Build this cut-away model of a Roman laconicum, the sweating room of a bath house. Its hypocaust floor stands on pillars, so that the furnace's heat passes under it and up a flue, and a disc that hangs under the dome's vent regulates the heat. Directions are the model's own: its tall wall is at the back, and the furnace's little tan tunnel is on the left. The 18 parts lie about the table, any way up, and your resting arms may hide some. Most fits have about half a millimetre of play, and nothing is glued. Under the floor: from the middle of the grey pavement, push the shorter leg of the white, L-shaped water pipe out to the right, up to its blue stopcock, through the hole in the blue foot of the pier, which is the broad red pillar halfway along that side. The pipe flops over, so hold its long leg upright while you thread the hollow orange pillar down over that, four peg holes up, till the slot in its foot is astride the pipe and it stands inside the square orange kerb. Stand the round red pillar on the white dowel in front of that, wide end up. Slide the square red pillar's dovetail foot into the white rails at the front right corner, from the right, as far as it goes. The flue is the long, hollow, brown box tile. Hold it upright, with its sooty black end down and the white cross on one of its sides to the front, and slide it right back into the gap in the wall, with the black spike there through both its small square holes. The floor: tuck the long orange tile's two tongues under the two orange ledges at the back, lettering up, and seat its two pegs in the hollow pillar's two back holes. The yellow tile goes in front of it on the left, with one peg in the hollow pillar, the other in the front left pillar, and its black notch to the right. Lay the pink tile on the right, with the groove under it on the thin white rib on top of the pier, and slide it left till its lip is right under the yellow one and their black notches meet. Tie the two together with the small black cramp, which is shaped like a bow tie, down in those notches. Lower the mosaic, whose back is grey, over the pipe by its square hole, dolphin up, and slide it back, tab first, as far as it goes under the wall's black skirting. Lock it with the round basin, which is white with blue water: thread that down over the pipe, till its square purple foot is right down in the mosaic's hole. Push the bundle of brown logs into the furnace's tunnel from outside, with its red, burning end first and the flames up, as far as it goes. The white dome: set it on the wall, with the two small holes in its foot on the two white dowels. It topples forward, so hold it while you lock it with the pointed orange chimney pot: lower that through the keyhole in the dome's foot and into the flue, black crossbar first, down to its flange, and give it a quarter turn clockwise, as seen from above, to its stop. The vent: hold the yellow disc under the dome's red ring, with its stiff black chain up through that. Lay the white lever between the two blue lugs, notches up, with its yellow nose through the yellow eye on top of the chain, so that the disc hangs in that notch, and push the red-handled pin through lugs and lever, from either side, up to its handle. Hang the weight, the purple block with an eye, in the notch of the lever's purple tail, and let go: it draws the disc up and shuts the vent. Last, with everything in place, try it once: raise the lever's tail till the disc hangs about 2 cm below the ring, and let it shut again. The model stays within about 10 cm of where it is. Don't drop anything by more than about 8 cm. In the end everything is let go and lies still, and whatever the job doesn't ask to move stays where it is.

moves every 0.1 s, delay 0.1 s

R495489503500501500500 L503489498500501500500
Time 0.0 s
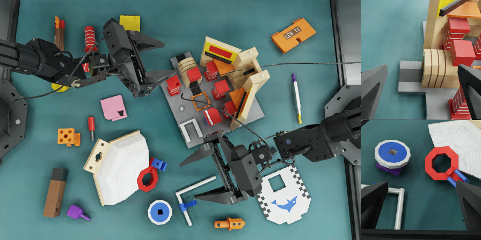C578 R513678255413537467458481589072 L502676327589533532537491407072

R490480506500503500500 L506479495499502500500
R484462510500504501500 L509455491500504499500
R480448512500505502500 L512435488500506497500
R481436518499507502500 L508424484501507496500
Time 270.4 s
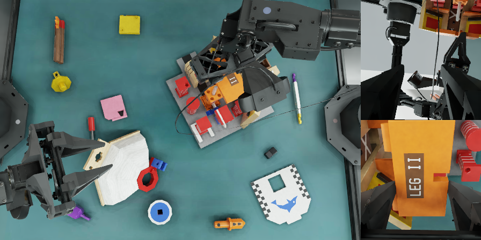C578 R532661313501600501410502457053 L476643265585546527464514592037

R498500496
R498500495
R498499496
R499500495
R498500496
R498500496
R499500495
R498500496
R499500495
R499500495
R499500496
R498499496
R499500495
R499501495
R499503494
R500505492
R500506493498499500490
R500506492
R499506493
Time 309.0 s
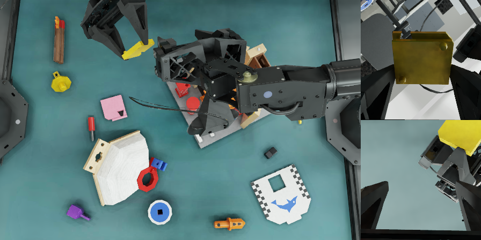C578 R504632320454557568411468466071 L487644319555511417564431533053

R475455494514493521500 L497438515485490464490
R478466498510494516500 L494442518488489465490
R481482504507496509500 L492454517491490472490
R482492510504498505500 L492465514493492478490
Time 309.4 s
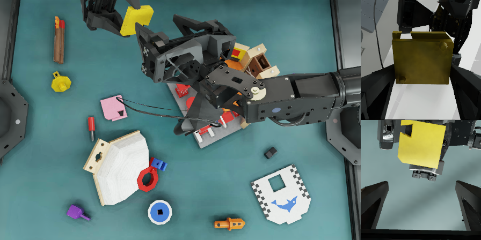C578 R496619318438537569423455455071 L486626325563477426530419551053

R487501510502499502500 L494479508496495486490
R493503508 L496488504498498492490
R496502504 L497493501500499495490
R496502501 L498494501500499496490
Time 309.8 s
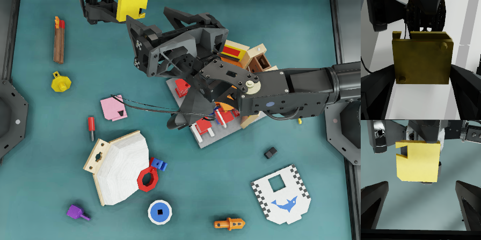C578 R494619320437536569424454454071 L485622326563469429521419554053

R496503502 L499494501500499497490
R496502501 L498494501500499497490
R497503502 L498494501500499497490
R497503502 L498494501500499497490
R496502502 L499495501500499497490
R496503502 L498495501500499497490
R496503501 L498495501500499497490
R497502501 L499495501500499497490
R497502502 L498495501500499497490
R497502501 L498495501500499497490
R496503501 L499495501500499497490
R496502502 L499495500500499497490
R497502502 L499496501500499497490
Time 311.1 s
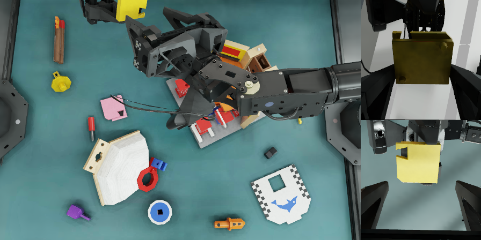C578 R494619320437536569424454454071 L485622326563469429521418554053

R498501502 L499495501500499497490
R498501501 L499495501500499497490
R498501501 L499495501500499497490
R498501502 L499495501500499497490
R498501502 L499495501500499497490
R498501501 L498495501500499497490
R498502501 L499495501500499497490
R498503501 L498495501500499497490
R494506509502502502500 L498494501500499497490
R491510514502502503500 L499495500500499497490
R491511517502503503500 L498495501500499497490
R494509513502502502500 L499495501500499497490
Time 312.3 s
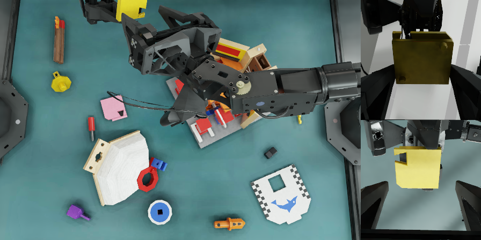C578 R491621324437532571425452455071 L485622326563469429520418554053

R494507509 L499495501500499497490
R494505508 L498495501500499497490
R494504508 L499495501500499497490
R495501508 L499496501499499497490
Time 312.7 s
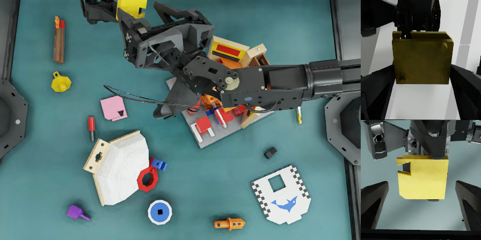C578 R489623327438531572425452455071 L485622326563469429520418554053

R495502507 L499495501500499497490
R495502506 L499496501
R495501506 L498495501500499497490
R497501504 L499496501500499497490
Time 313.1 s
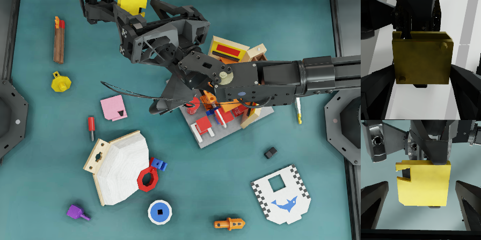C578 R487624329438531572425452455071 L485622326563468429520418554053

R499499503 L499496501500499497490
L499495501500499497490
L499495501500499497490
R500498501 L498495501500499497490
L499496501
L498495501500499497490
L498495501500499497490
L499496501500499497490
L499495501500499497490
L498495501500499497490
L499495500500500497490
L498495501500499497490
L499495501500499497490
L498495501500499497490
L498495501500499497490
L499495501500499497490
L499495500500499497490
L498495501500499497490
L498495501500499497490
L498495501500499497490
L499495500500499497490
L498495501500499497490
L499495501500499497490
L499495501500499497490
R499501500500500500460 L498495501500499497490
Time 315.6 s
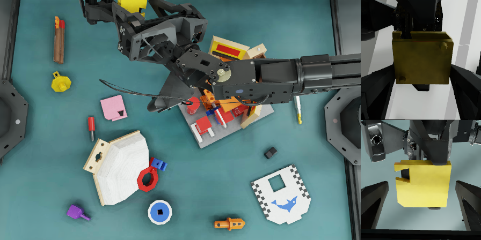C578 R487624329438531572425452455071 L485622326563468429520419554053

R499500500500500501460 L499495501500499497490
R499502500500500500460 L499495501500499497490
R500500500500500500460 L498495501500500497490
R500501500500500500460 L498495501500500497490
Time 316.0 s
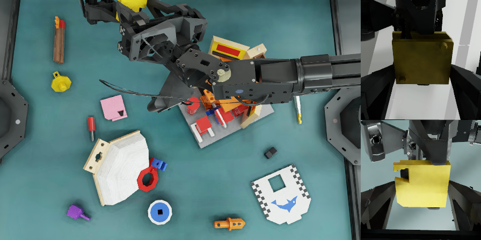C578 R487624329437531572425452455053 L485622326563468429520419554053

R500500500500500500460 L498495501500499497490
L499495501500499497490
L499495500500500497490
L499495501500499497490
L498495501500500497490
L498495500500500497490
L498494501500499496490
L499494500500500496490
L499495500500500497490
L498495501500499497490
L498494501500499496490
L499495501500499497490
L499494500500500497490
L498495501500500497490
L499496500500500497490
L499495500500499497490
L498495501500499497490
L498495500500500497490
L499495500500500497490
L499495501500500497490
L499496501500499497490
L499495501500499497490
L499495500500500497490
L499495500500500497490
L498495501500499497490
L499495501500499497490
L498495500500500497515
L498495501500500497515
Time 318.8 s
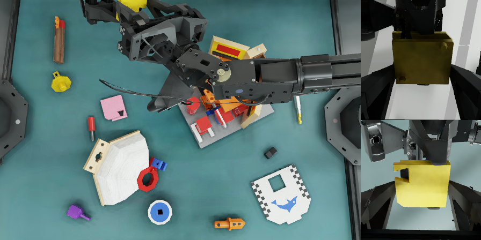C578 R487624329437531572425452455053 L485622327563468429520419554054

L499495501500500497513
L499495500500500497500
L499495501500499497500
L499495501500499497500
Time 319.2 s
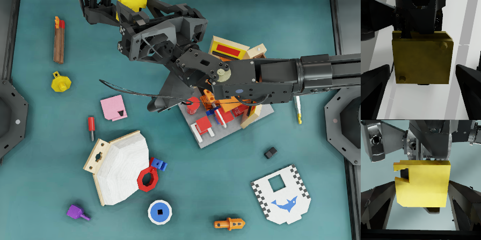C578 R487624329437531572425452455053 L485622326563468429520419554067

L499496500500500497500
L494499507
L489502513
L485506519
L485510523
R506509506493505501490 L487510521499500498500
